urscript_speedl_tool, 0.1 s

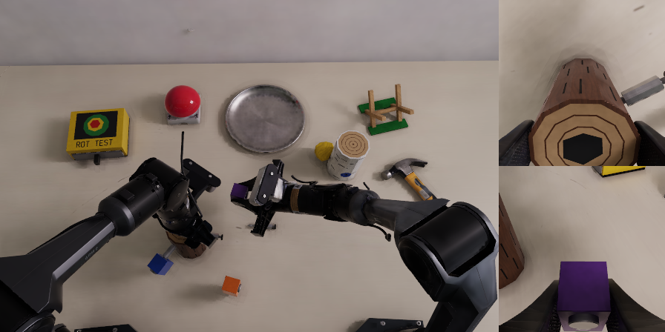R -23 789 305, -82 51 26, 29 -3 96, 28. L -132 760 225, 0 100 -1, 78 0 -62, 70. Camera 876, 0 90 43, 100 0 0

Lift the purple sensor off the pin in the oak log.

speedl(in_tool([-0.006, 0.070, 0.065, -0.03, 0.02, 0.02]), a=5) # right
rq_move(212) # right
speedl(in_tool([0.000, 0.000, 0.000, 0.00, 0.00, 0.00]), a=5) # left
rq_move(127) # left
